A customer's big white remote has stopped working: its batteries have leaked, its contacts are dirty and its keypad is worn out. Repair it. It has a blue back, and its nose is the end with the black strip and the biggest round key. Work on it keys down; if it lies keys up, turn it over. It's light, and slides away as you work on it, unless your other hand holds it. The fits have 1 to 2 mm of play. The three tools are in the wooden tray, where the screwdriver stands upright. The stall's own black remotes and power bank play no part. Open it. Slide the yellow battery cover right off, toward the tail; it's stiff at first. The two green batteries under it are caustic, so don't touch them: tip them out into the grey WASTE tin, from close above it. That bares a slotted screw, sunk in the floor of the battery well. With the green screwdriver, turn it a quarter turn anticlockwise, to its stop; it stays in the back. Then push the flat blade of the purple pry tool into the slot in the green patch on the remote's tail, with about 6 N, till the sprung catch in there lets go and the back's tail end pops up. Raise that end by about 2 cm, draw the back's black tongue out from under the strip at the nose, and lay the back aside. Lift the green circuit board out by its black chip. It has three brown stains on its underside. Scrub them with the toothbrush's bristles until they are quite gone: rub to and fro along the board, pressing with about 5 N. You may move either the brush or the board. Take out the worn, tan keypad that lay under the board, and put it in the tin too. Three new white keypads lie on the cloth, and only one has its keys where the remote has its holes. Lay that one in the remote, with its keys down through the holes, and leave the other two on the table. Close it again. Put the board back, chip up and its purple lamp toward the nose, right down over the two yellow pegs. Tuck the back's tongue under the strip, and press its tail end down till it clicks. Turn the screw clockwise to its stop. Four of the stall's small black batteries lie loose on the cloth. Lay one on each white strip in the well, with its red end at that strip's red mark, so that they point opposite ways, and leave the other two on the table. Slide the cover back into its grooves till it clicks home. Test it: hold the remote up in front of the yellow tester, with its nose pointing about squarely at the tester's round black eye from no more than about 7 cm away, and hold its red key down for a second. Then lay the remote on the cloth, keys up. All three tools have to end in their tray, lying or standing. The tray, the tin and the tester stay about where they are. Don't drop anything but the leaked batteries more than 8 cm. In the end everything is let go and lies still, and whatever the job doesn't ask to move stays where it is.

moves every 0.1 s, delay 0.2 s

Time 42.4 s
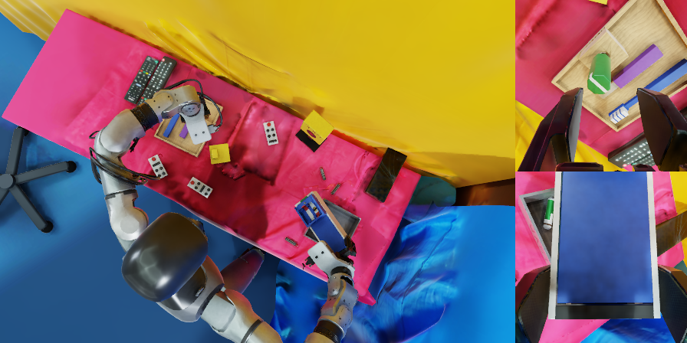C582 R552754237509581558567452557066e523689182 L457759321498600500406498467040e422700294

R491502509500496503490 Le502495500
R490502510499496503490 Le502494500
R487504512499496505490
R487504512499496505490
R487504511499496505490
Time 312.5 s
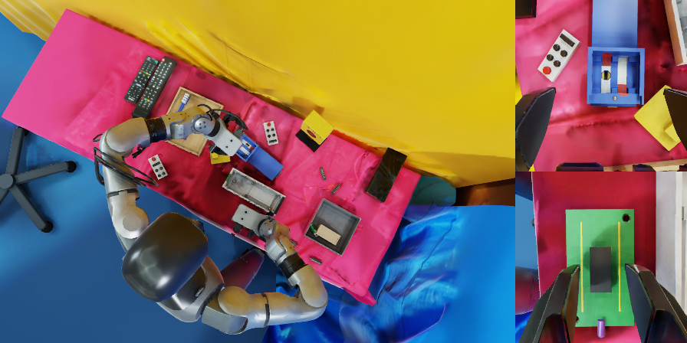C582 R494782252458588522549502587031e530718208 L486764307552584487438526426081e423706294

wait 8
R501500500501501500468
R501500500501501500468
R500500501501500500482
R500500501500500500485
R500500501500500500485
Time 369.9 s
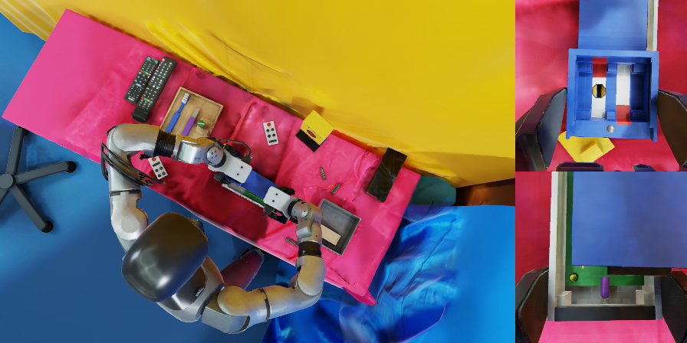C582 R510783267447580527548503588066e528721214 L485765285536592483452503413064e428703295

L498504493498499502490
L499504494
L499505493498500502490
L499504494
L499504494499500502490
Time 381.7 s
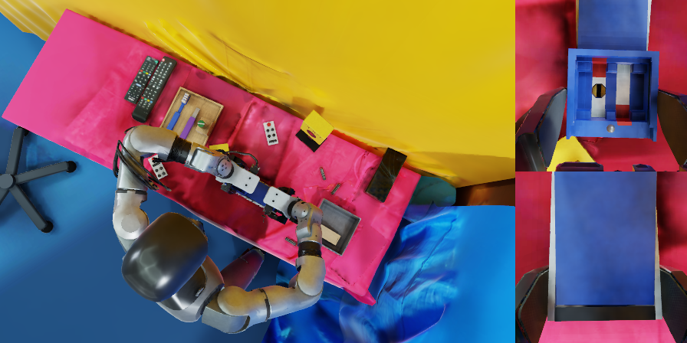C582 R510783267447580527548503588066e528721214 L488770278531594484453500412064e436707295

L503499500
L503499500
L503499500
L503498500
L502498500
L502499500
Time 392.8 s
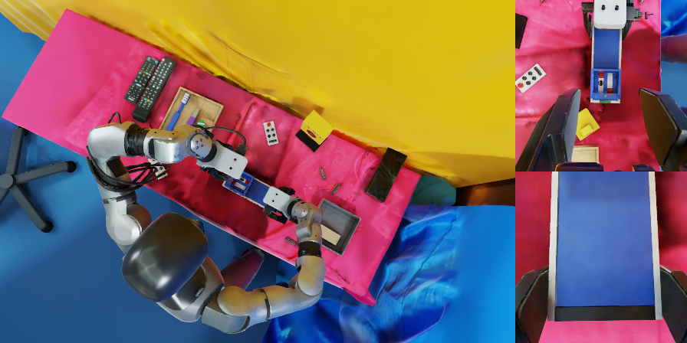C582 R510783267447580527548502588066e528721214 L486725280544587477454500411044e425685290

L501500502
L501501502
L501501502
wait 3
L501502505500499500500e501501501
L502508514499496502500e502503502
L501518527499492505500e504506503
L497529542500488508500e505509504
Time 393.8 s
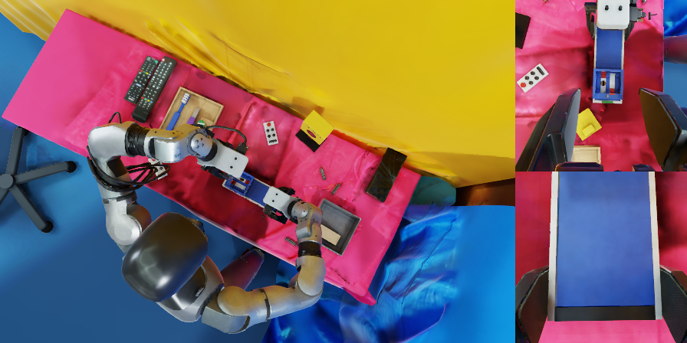C582 R510783267447580527548502588066e528721214 L487725281544587478455500411044e425686290

L489539554502487511500e505512505
L478547561504486515500e505514505
L466551563507487519500e506515505
L454551560508489523500e505515505
L447546554508492524500e504514504
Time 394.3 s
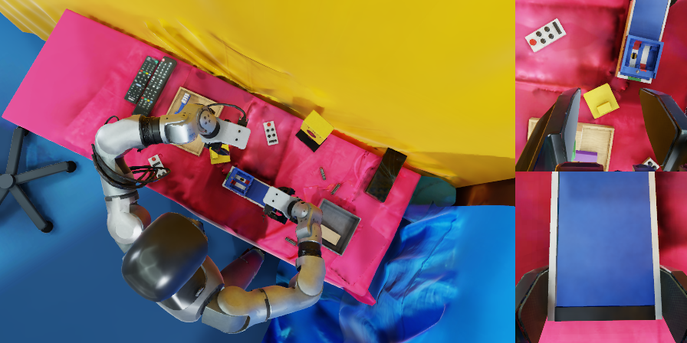C582 R510783267447580527548502588066e528721214 L482740301533593486471496404044e427690292

L445538545508495524500e503512503
L451527534506497520500e502509502
L465516521504499514500e501506501
L482508511502499508500e501503501
L493503504501500503500
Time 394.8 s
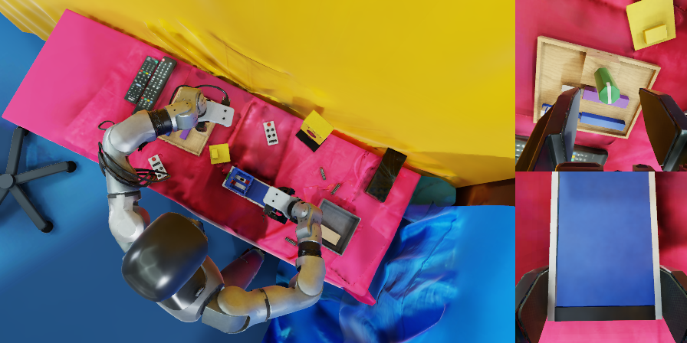C582 R510783267447580527548502588066e528721214 L462758320503600497482498402044e429696294

L497501501
L497500500
L498500500
hold
hold
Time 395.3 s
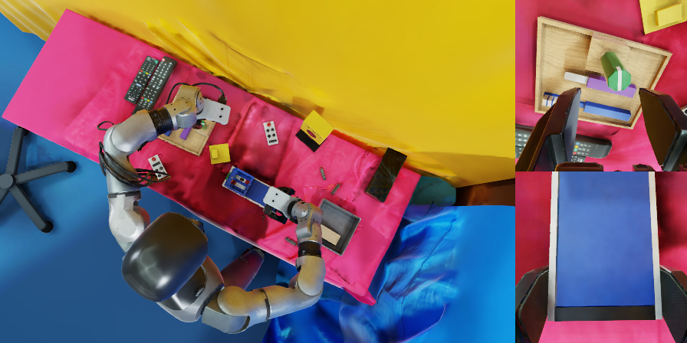C582 R510783267447580527548502588066e528721214 L459759321498600498482498402044e429696294

L498500500
hold
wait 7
L500502499504498499500
L500504496507495498500
L501506493509493497500
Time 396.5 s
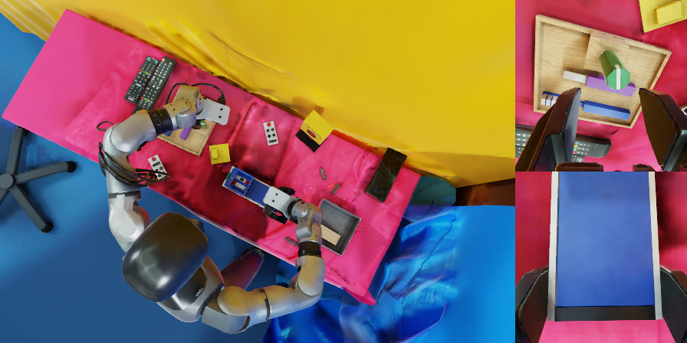C582 R510783267447580527548502588066e528721214 L458759321498600499482499402044e429696294

L502507491509494497500
L502504493506496498500
L502504496502498499500
L502505499
L502507499
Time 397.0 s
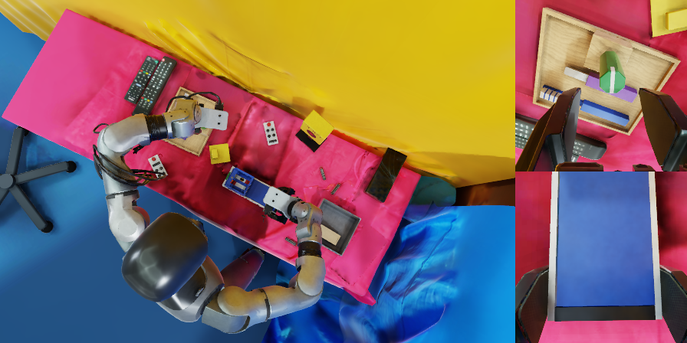C582 R510783267447580527548502588066e528721214 L458761320500599511489511401044e426697294

L502507500
L503507500
L503505500
L504504499
L503505499
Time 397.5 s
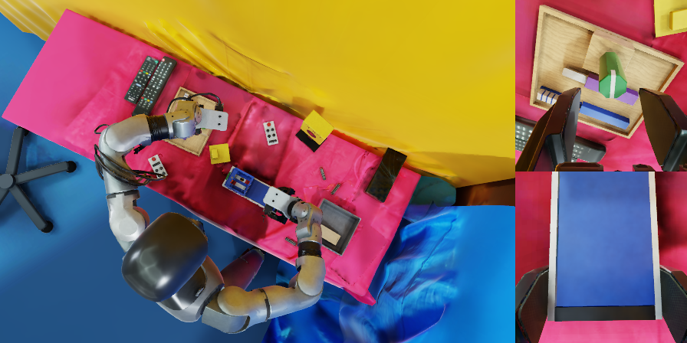C582 R510783267447580527548502588066e528721214 L458763320500599511490511401044e426698294

L503506499
L503506500
L503506500
L503506500
L503505499
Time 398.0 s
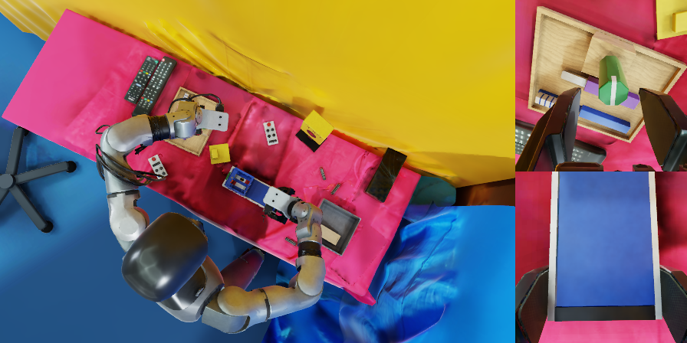C582 R510783267447580527548502588066e528721214 L458765320500599511490511401044e426699294

L503504499
L503505499
L503504499
L503502499
L503501499
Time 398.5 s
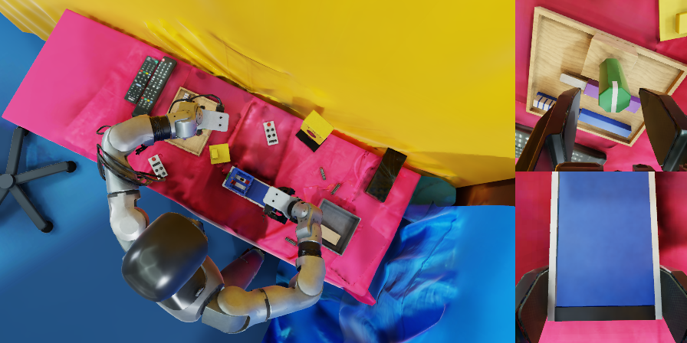C582 R510783267447580527548502588066e528721214 L458767320500599511490511401044e427700294

L502501499
L503501499
L502501499
L502501499
L502501498
L502501498
L502501498
L502501499
L502501499
L502501498
L502501498
L502501498
L502501498
L502501498
L502501498
L502501498
L502501498
L502501498
L501501499
L501501499
L501501499
L501501498
L501501498
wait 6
L500501500500500500460
L500500500500500500460
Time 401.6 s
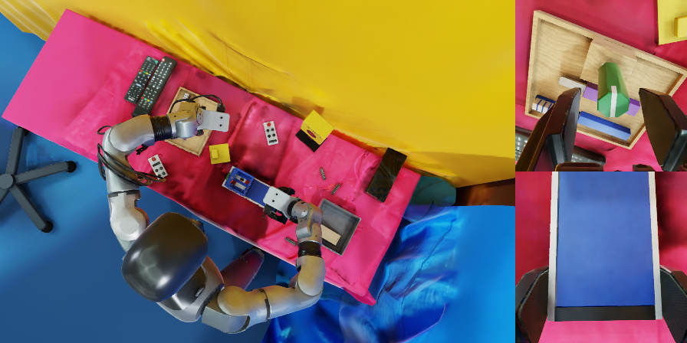C582 R510783267447580527548502588066e528721214 L458767320501599511490511401044e427701295

L500500500500500500472
L500500500500500500481
L500500500500500500481
L500500500500500500481
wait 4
L500487499
L500474497
L499464496
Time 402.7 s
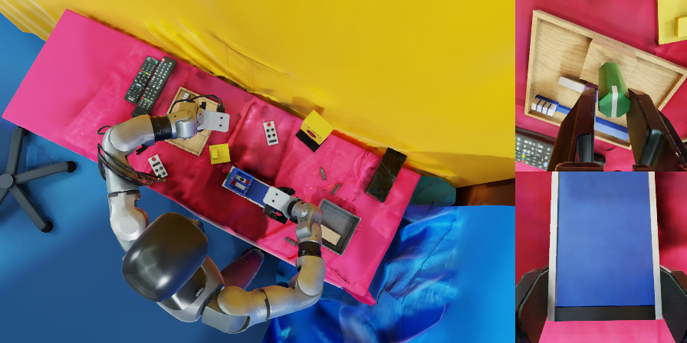C582 R510783267447580527548502588066e528721214 L458767320500599511490511401020e427700294

L497464496
L496460497
L496456499
L496470501
L495488501
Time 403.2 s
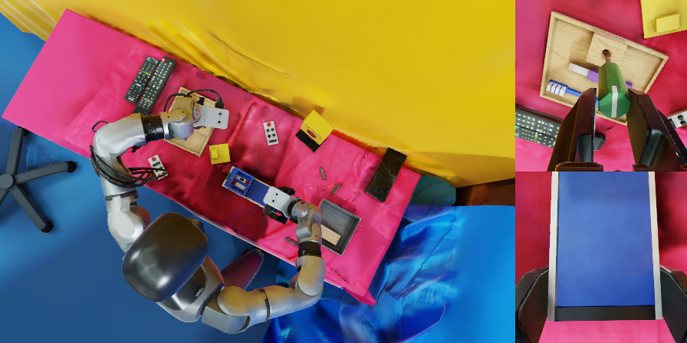C582 R510783267447580527548502588066e528721214 L459751319502599511489511401020e425693293

L495499501
L498499502
L498499502
L499499502
L499499502
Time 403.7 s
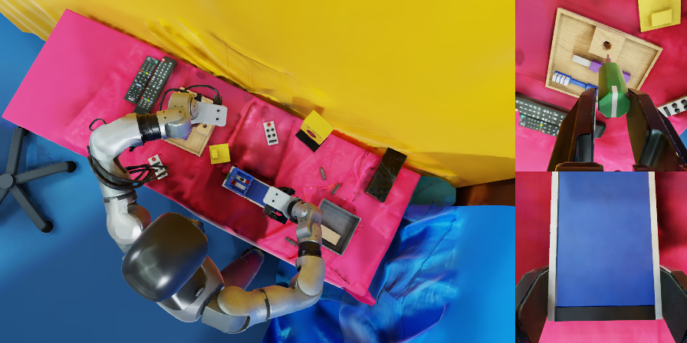C582 R510783267447580527548502588066e528721214 L459746318501599510490510401020e425689292

L499499502
L499499502
L499499502
L499499502
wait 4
L504500498500501499490e501499500
L514501492500504499490e508498501
L528504482498508499490e518497501
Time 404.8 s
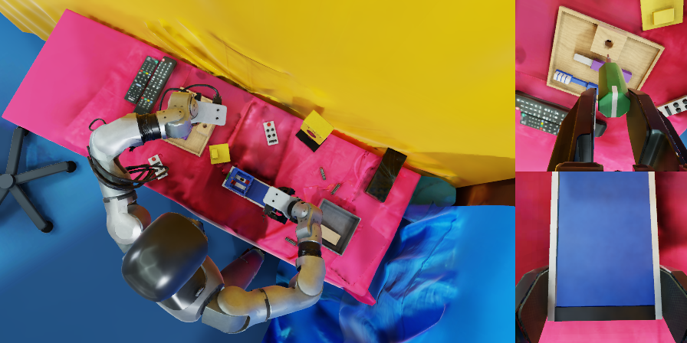C582 R510783267447580527548502588066e528721214 L458746319500599511490511401020e426689292

L541507471497512499490e529496501
L547508461495514499490e536495498
L548509453495514500490e540495495
L544511446494514501490e542495491
L537512443494513503490e541496488
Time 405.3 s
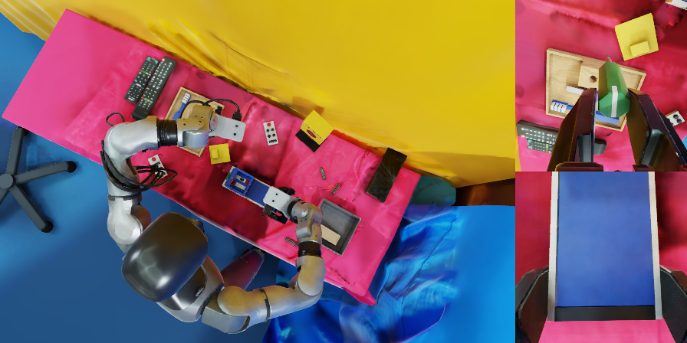C582 R510783267447580527548502588066e528721214 L472748309502600508475509404020e435688291

L529511444494512503490e537497485
L519511451496510504490e532499485
L512509460497507504490e524499487
L506506474498504503490e515500491
L502502487e507500496
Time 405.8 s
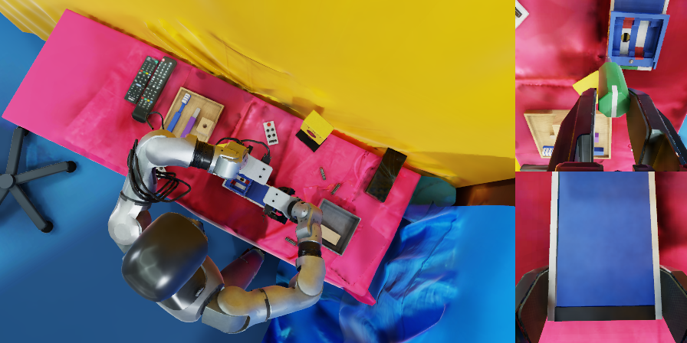C582 R510783267447580527548502588066e528721214 L487754284497600502454501411020e452687286

L500500496
L501499497
L501499498
L500500498
hold
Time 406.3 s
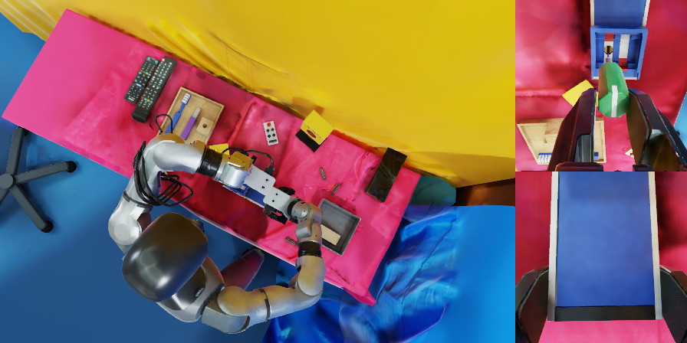C582 R510783267447580527548503588066e528721214 L488754282496600501453499412020e455687285

hold
L500500498
L500500498
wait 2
L499502499
L499504500499501499490
L498506500
L498507500498501499490
L499506501
